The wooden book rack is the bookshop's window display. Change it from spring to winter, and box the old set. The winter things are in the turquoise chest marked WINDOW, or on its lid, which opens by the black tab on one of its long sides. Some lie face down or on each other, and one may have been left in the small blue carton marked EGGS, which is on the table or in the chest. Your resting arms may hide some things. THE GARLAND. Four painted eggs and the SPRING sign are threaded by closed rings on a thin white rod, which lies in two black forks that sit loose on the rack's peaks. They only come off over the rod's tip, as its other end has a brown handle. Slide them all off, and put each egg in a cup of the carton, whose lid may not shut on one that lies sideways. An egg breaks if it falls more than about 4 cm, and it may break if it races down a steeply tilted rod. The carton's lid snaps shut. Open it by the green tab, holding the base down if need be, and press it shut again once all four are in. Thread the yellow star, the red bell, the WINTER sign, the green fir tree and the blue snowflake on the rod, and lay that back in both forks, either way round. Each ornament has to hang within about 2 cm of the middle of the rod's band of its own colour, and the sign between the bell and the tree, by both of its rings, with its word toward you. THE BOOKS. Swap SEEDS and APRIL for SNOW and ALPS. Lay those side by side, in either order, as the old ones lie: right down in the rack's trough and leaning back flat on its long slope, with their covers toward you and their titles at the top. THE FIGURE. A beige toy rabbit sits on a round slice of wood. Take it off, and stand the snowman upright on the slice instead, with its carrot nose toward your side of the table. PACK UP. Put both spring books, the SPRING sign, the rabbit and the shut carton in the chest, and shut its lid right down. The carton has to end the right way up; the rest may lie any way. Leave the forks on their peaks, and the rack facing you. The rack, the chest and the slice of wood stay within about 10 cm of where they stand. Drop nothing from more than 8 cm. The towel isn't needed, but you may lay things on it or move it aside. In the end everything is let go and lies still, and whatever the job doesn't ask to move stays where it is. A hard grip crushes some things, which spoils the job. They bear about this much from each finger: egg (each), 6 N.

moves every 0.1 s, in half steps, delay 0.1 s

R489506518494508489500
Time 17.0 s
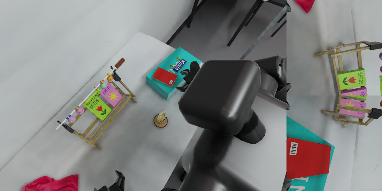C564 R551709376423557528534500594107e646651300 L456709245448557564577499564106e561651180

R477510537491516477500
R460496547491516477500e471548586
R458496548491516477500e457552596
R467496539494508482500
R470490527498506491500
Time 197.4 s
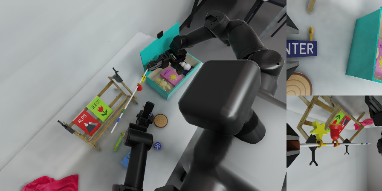C564 R509694389412500452500400500018e591625389 L508740334520575563591509460049e493670220

L504528502
L501514502
L501506502
L500502503500502500478
L500502503500502500478
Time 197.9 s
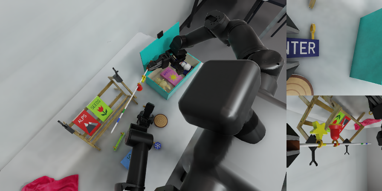C564 R509694389412500452500400500018e591625389 L509745335520575563591509461046e495671222

L498502501500500503486
L498502501500500503493
L498502501500500500492
L499500498500500500492
L499502498
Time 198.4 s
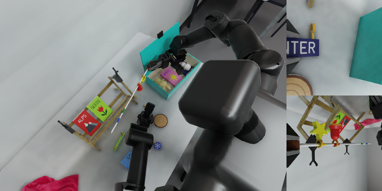C564 R509694389412500452500400500018e591625389 L509745335520575563591510460036e495671222

hold
L500478500
L499456498
L482434486506500511490
L465424469512502523490
L445438439520502537490
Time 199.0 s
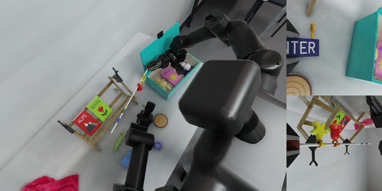C564 R509694389412500452500400500018e591625389 L506735333515575564591516461036e492669217

L434456417523502548490
L432470401520502550490
L434466404521502549490
L433468403521502549490e497440398
L433470403521502549490e501438407
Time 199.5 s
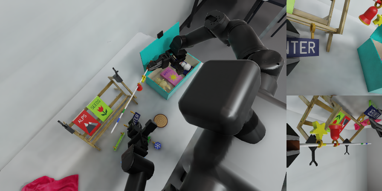C564 R509694389412500452500400500018e591625389 L487722314484558580572562469035e486657192

L432470401520500547490
L430470402520500550490
L429470403520502550490
L430470405520502550490
L428470409520500550490
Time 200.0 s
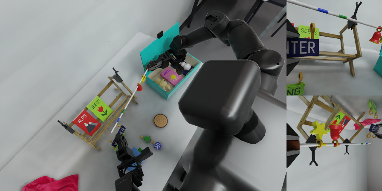C564 R509694389412500452500400500018e591625389 L468712291464526590534593487035e485643176

L432472414519500546490
L455478449513502535490
L477484482510502527490
L497490510508500514490e515520504
L507498522e515522504
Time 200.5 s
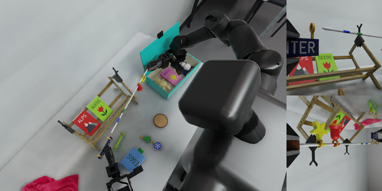C564 R509694389412500452500400500018e591625389 L456705278461500592500600500035e484638172

L509500516
L505498506
hold
hold
L507496512498500501490
L513492521
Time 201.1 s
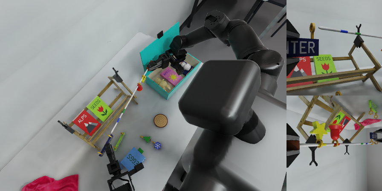C564 R509694389412500452500400500018e591625389 L457705280460499592499600501035e486641173

L516492528
L517496530
L518496539
L520496545
L525496551
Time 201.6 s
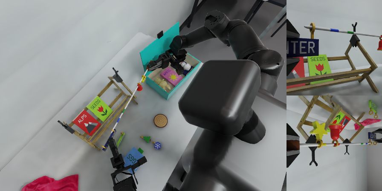C564 R509694389412500452500400500018e591625389 L461704288460500592499600500035e488645175

L526496553
L526496555
L526496555
L526496555
L526496555
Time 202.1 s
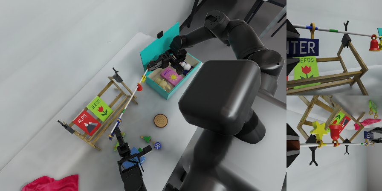C564 R509694389412500452500400500018e592625389 L467704301460500592499600500035e491653182

R488500477 L526496555
R477500452 L526496555e524536532
R469498434 L526496555e525536534
R468498429 L525498554
R469498431 L520500545
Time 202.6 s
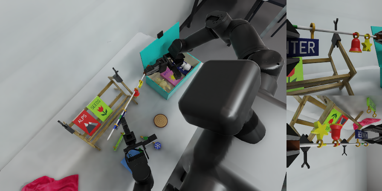C564 R504694379412500452500400499018e593624389 L474704314460500592499600500035e495661189

R471498434 L517500537
R480500453 L509500518
R488500467 L503498508
R495502484
R500500493
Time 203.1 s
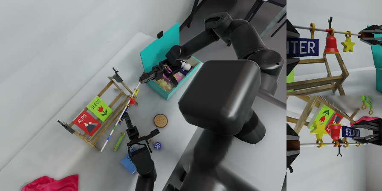C564 R498694368412500452500400500018e594624389 L477704320460499592499600500035e497665194

hold
hold
hold
hold
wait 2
L502500499499498498514
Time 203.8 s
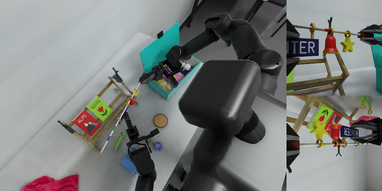C564 R498694367412500452500400500018e594624389 L477704320460499592499600500035e497665194

L500500497499498498512
L513498478500500500509
L520502456
L531504440500502503500
L539500434498502507500
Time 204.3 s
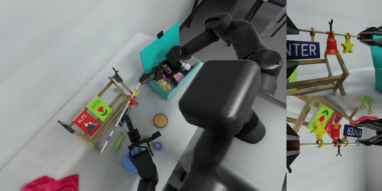C564 R498694367412500452500400500018e594624389 L479703315460498592498600501046e498663190

R519504516 L566488434495508531500
R538508534 L594476436498514554500
R556514553 L605484437487520557500
R565516559 L605490437479522555500
R560516555 L576512451459520532508e486450451
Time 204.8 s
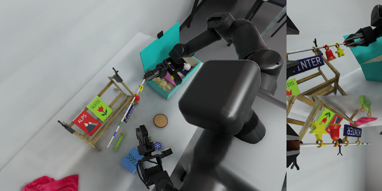C564 R506695374412499452501400500018e596624389 L499697300475490596458591499046e499657180

R554516547 L554538465438518511508e468438454
R538510532 L526538478434514499505
R527510523 L508540491434510489500
R513504511 L497538502438506483500
R504504502 L490536507438506483500
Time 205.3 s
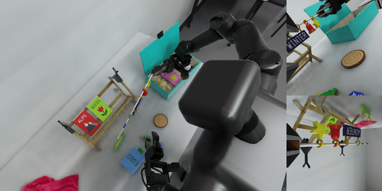C564 R517697383412500452500400500018e598624389 L511710293491545589453577457054e491646174

L488536511437506482500
L485532516440504482500
L485532521443504483500
L484536519443504483500
L483538520440504482500e487558607
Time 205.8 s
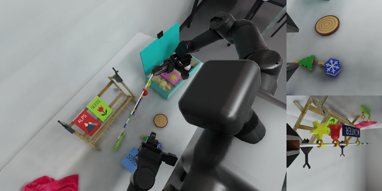C564 R517697383412500452500400500018e598624389 L511723291508589545463545419054e482651188

L484540522440504482500e493556619
L488534524448502484500
L490530517453502487500
L494522512468502491500
L496516511480500493500
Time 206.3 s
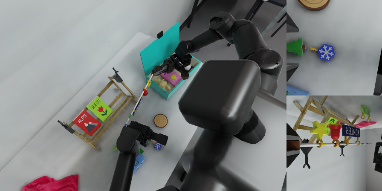C564 R517698383412500452500400500018e598625389 L509733293523597497464506407054e480661213

L498508504488500497500
hold
hold
hold
hold
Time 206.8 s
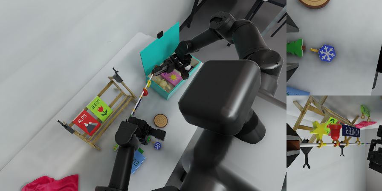C564 R517698383412500452500400500018e598625389 L508735294525596490464500407054e481662219

L502518499
L503536498
L505546496
L506546495
L506536495
L505524496
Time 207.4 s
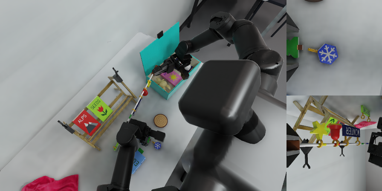C564 R517698383412500452500400500018e598625389 L509744294525596490464500407054e482664220

L504514499
L504506499
L504504499500500500477
L503504498500500500477
L503504498500500500485
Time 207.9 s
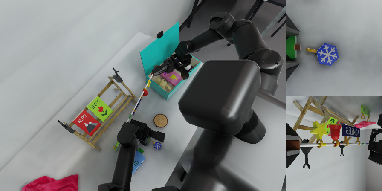C564 R517698383412500452500400500018e598625389 L509746293525596490464500407043e482664221

L503502498500500500493
L503502498500500500493
L503504498500500500493
L503502498
L503502498
L503502498
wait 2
L502478499
L500452497
L480422493508500511490
L461406484512502523490
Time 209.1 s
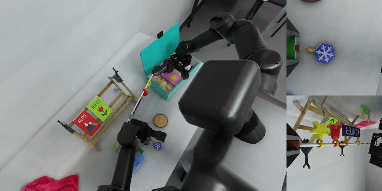C564 R517698383412500452500400500018e598625389 L509739293524597490464500407039e481663218

L440402469517502537490
L424402461523504548490
L415410448523504555490
L409420448527504560490
L408442443527506560490
